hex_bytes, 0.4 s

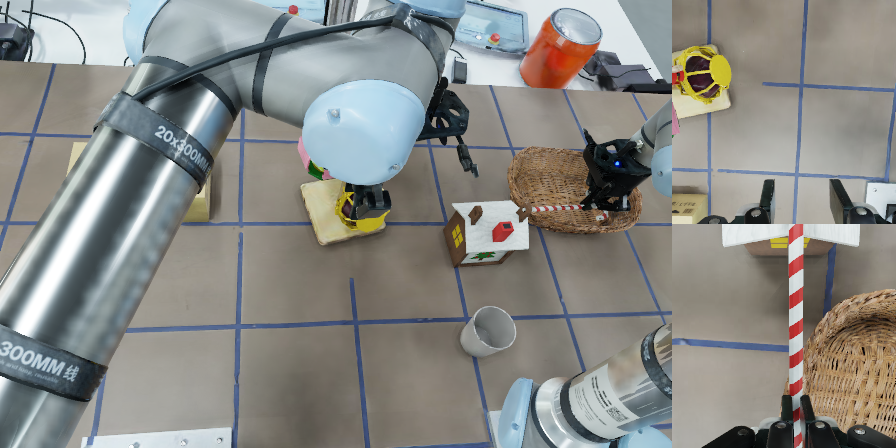R 655 781 554, 0 100 0, -15 0 99, 8. L 100 520 346, 0 100 -1, 15 -1 -99, 40. Camera 954, 12 86 50, 99 -14 0

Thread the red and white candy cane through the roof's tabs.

8228017FF800800800FF98008008008008008008E0
